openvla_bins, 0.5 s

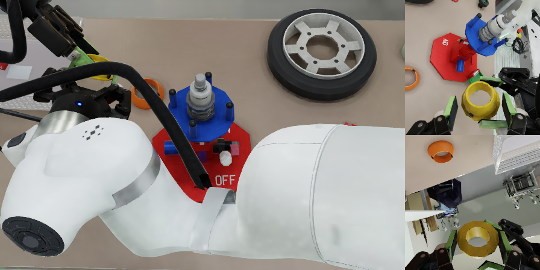R -177 -101 763, 1 -60 80, -94 -27 -19, 61. L -181 -119 759, 66 66 34, 9 38 -92, 64. Camera 861, -1 -47 -88

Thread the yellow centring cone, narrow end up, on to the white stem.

128 128 128 128 128 128 66 129 129 129 128 128 129 66
